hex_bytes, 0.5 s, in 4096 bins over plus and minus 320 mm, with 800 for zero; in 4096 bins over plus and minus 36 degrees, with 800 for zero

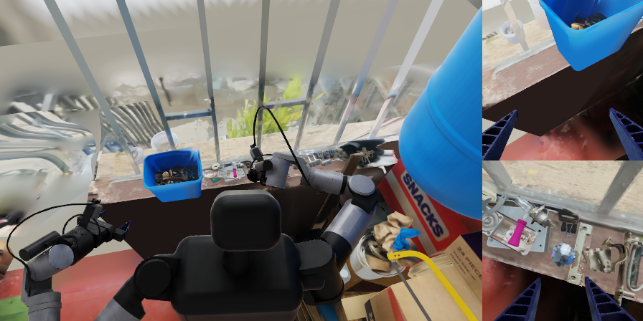R 65 1077 657, -26 81 52, 90 0 44, 49. L -444 964 404, 26 59 76, 94 4 -34, 103. Camera 1155, 0 83 56, 100 0 0

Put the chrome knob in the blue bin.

801801935803801800828800800800800800800000
